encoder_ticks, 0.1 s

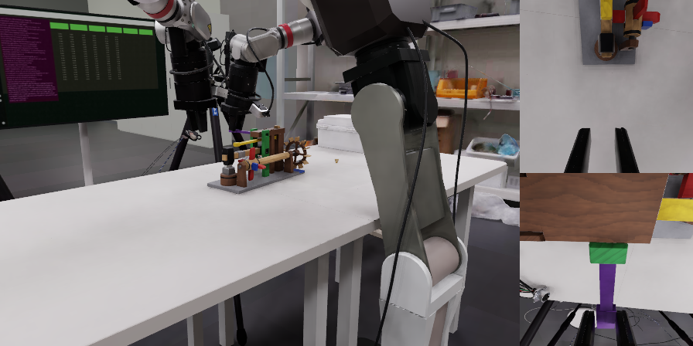R joints -81 -24 75 -70 125 -67 -27, 415 5 154, 22 3 -98, -14 99 0, 19. L joints -50 70 -56 -114 -115 -66 -62, 292 227 183, 2 -13 -99, -99 -12 0, 22. Camera -592 821 316, 72 -66 -24, -68 -74 0
1126,1779,2907,1253,3472,1284,1736,19,1482,2843,1414,753,744,1297,1341,22

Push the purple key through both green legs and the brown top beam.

1128,1775,2909,1241,3475,1279,1745,7,1482,2843,1414,753,744,1297,1341,22
